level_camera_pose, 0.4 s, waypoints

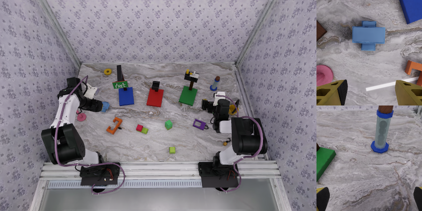R 328 886 549, 9 45 89, 100 -4 -8, 93. L -357 832 480, 10 94 33, 98 -3 -21, 53. Camera 957, -1 86 50, 100 1 0
R582722387509545589600496492093 L411708370510594533598497479053

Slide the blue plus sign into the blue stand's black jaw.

R582722387509544589600496492093 L411713359515587547598494479053
